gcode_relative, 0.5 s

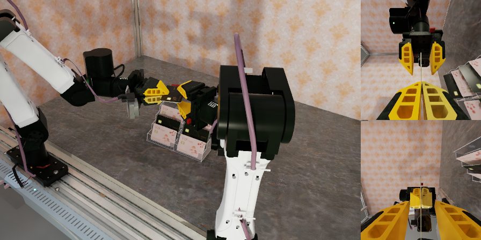R 268 -9 208, 19 98 0, -1 1 -100, 40. L 253 37 210, 40 -92 -1, -1 1 -100, 1. Camera -310 -408 617, 68 47 -57, 58 -82 0

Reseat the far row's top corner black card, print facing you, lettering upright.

T1 G91 G1 X0.3 Y0.1 Z0.3 A0.1 B-0.1 C-0.1 S0.0
T2 G91 G1 X0.0 Y0.0 Z0.0 A0.0 B0.0 C0.0 S0.0
